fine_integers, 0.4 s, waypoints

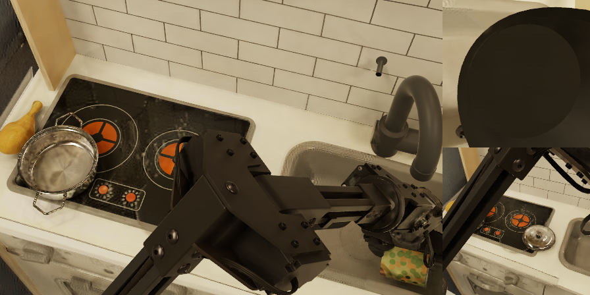R 337 -271 0, 19 -23 -95, 2 -97 24, 55. Camera 18 -160 653, 48 20 -85, 38 -93 0
33711,-27100,24,28895,584,2799,5463

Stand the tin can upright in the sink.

34325,-24704,-729,25609,1069,2242,4946
